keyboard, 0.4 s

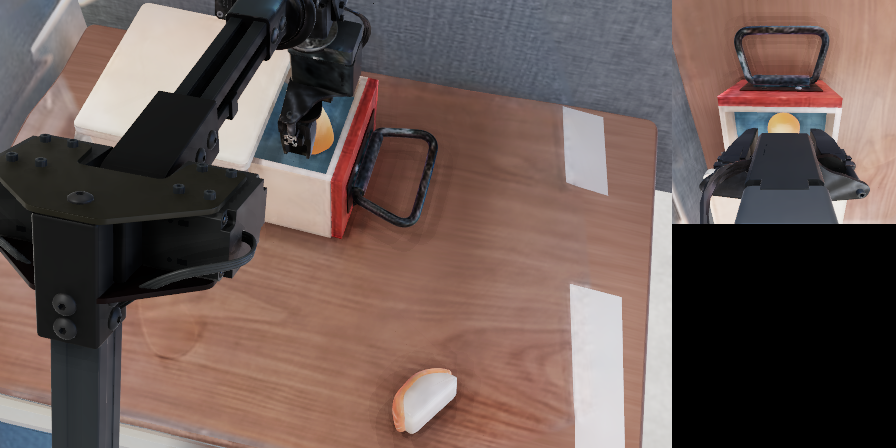R -21 520 429, 0 100 1, -27 1 -96, 50. Camera 612, 0 85 53, 100 0 0

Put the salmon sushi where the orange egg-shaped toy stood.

> d4 r39 s15 k1 q9 j1
